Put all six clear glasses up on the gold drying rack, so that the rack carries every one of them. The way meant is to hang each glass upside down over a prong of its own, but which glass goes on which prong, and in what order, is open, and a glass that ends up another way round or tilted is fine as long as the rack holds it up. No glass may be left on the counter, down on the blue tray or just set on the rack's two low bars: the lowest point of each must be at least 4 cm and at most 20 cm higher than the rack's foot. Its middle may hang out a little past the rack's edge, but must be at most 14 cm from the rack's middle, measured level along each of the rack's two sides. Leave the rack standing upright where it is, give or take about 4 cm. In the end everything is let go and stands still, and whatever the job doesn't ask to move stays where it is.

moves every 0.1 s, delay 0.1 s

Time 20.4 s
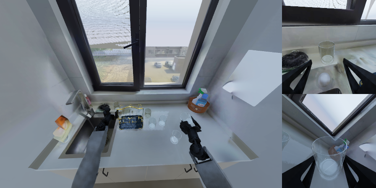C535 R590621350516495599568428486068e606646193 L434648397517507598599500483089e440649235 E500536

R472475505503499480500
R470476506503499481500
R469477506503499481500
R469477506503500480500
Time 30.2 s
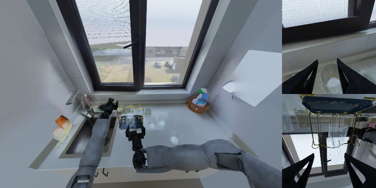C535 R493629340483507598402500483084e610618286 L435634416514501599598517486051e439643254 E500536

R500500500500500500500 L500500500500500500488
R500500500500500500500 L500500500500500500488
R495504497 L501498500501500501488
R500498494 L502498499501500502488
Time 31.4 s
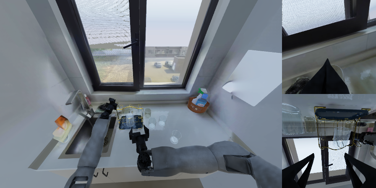C535 R498630337483515597402499483084e616617283 L435632416514498599596524487000e437643253 E500536

hold
L499499500498500496540
L498497501496501493540
L499497502494501489540
L504498503493501487540
L508498503494502487540
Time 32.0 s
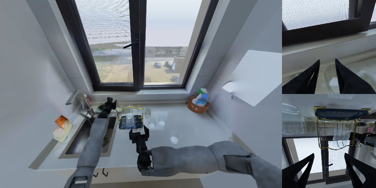C535 R498630337483515597402499483084e616617283 L433632415514503599598516486043e437643254 E500536

L508500503495502489532
L504501502497501494516
L501500501499500498506
hold
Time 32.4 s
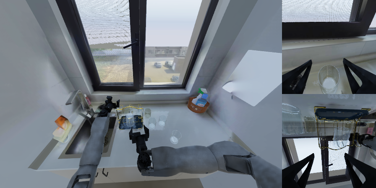C535 R498630337483515597402499483084e616617283 L435632416516507598599500484089e441643256 E500536

hold
L501515499
L502531499
L503539498
L502532497
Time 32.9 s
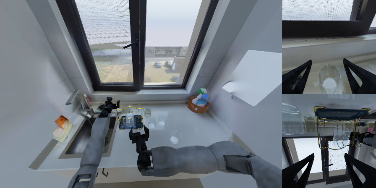C535 R498630337483515597402499483084e616617283 L435634417516505599599500484089e441643256 E500536

L503525498
L501520499
L501518500
L502517500
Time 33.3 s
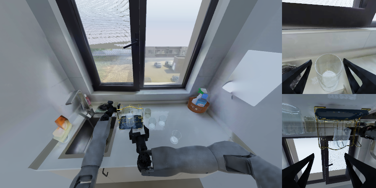C535 R498630337483515597402499483084e616617283 L435646416516507599599499484089e443644254 E500536

L503514500
L503511500
L502509500
L501509500
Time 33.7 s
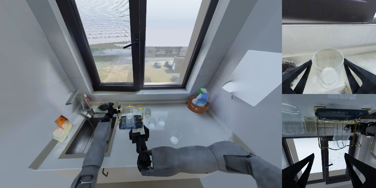C535 R498630337483515597402499483084e616617283 L435650416516507599599499484089e443644254 E500536

L502509500
L502509500
L503505500
L503502500
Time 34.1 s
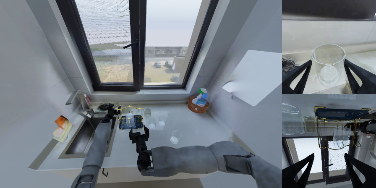C535 R498630337483515597402499483084e616617283 L435654416516507598599499484089e443644254 E500536

L502500501
L502500501
L502500500
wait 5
R501500500500500500506 L500500500500500500494
R500500500500500500506 L500500500500500500494
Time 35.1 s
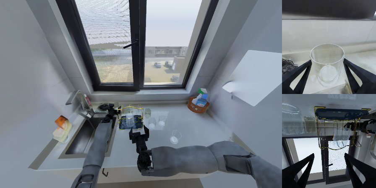C535 R498630337483515597402499483084e616617283 L435654416516507598599500484089e444644254 E500536

L500500500500500500488
L500500500500500500488
L500500500500500500488
L500500500500500500488
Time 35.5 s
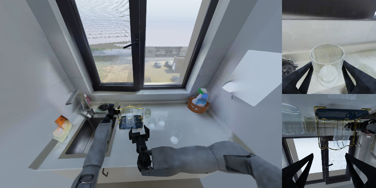C535 R498630337483515597402499483089e616617283 L435654416516507598599500484071e444644254 E500536

L500500500500500500488
L500500500500500500488
L500500500500500500494
L499500500500500500494
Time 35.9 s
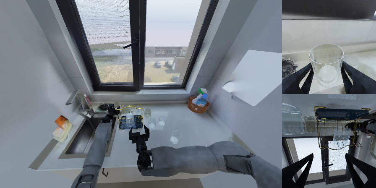C535 R498630337483515597402499483089e616617283 L436654416516507598599500484065e444644254 E500536

R512500497496501500500 L499488500500500500494
R523501494492501499500 L500475500500500500504
R534500491489502498500 L500466500502500503500
R539500491488502498500e534497477 L498461501505500505500
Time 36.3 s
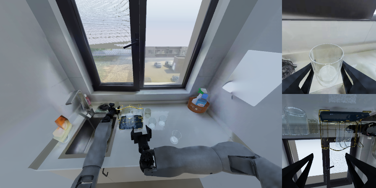C535 R503630336484522596401498484089e620616281 L437651415517510598599499483065e443644254 E500536

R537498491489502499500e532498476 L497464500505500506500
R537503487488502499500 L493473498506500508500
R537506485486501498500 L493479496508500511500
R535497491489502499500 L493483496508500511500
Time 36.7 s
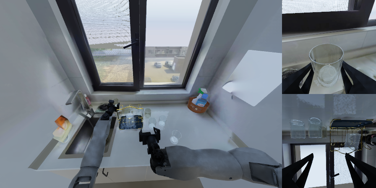C535 R517630332487539591401497487089e632613274 L436640415516505599598510483065e441644253 E500536

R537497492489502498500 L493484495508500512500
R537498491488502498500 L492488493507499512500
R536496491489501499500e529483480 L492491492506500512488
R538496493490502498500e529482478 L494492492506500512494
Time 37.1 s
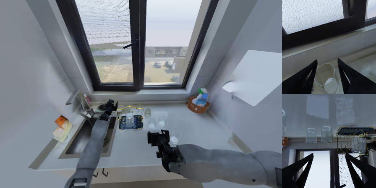C535 R530630329489554584401497489089e643607269 L435634413516496599595527486055e436643252 E500536

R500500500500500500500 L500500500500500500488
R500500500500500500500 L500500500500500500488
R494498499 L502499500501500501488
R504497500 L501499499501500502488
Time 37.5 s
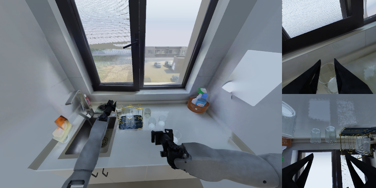C535 R534629329490557581401497490089e647605266 L434633412516495598593533486036e434643250 E500536

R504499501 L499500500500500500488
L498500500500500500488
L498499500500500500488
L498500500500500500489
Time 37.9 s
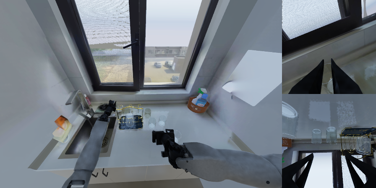C535 R536629329491558581400497491089e648604265 L435633412517494598593534486017e434643250 E500536

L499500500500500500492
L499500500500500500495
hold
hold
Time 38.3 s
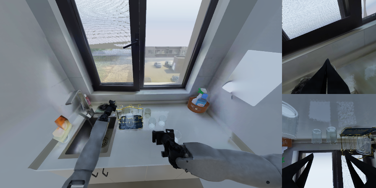C535 R536629329491558581400497491089e648604265 L435633412517494598593534486000e434643250 E500536

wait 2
L501506503499499499540
L503513505499498497540
L501511508497494492540
L500504510495492488540
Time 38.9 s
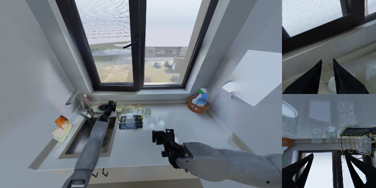C535 R536629329491558581400497491089e648604265 L432635413514495599594532489037e435643251 E500536

L500495508495491486540
L499488505496491487532
L495486502495490487516
L496487501495491487506
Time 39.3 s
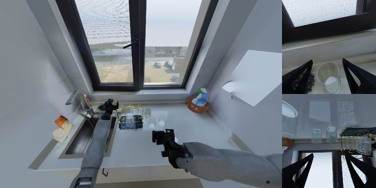C535 R536629329491558581400497491089e648604265 L431635415502500600599517498085e442644253 E500536

L498491501496493489500
L499496500497495491500
L500499500499497495500
hold
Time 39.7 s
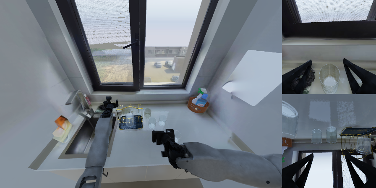C535 R536629329491558581400497491089e648604265 L428632415491507599600502509089e449645255 E500536

L503500500
L502501500
L502501500
hold
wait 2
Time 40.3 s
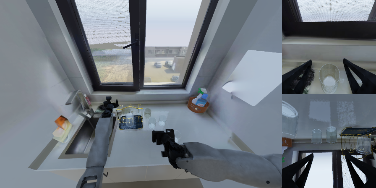C535 R536629329491558581400497491089e648604265 L428632415490507599600500510089e450645255 E500536

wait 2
L503508504
L505516508
L504528506
L503533502
L500531500
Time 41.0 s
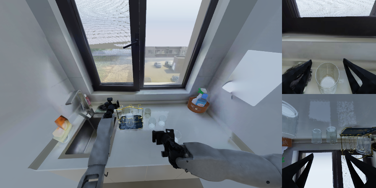C535 R536629329491558581400497491089e648604265 L429638417490506599599499510089e451645256 E500536

L500520500
L501517499
L501516500
L501516500
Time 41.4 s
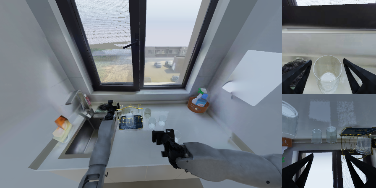C535 R536629329491558581400497491089e648604265 L429645417490506599599499511089e452645256 E500536

L501516500
L502511500
L501509500
L501509500
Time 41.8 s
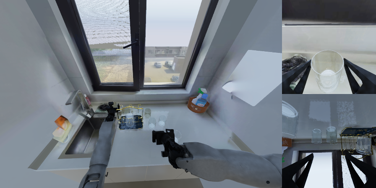C535 R536629329491558581400497491089e648604265 L429650417489506599599499511089e452645256 E500536

L501509500
L501509500
L501506500
L502504500
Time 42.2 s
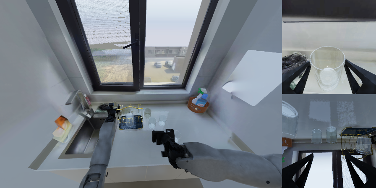C535 R536629329491558581400497491089e648604265 L428653417489506599599499511089e452645256 E500536

hold
hold
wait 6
L500500500499501500491
L500500500499501500491
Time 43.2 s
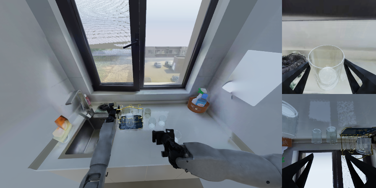C535 R536629329491558581400497491089e648604265 L429654417490507599600500510088e453645256 E500536

L499500500500500500482
L498499500500500500482
L499499500500500500482
L499500500500500500482
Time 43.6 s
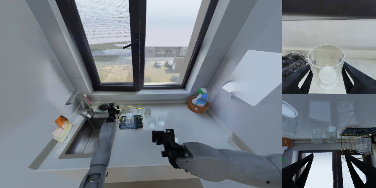C535 R536629329491558581400497491089e648604265 L429654417491507599600500509067e453645256 E500536

L499501500500500500491
L499500500500500500491
L500495500500500500491
L500490500
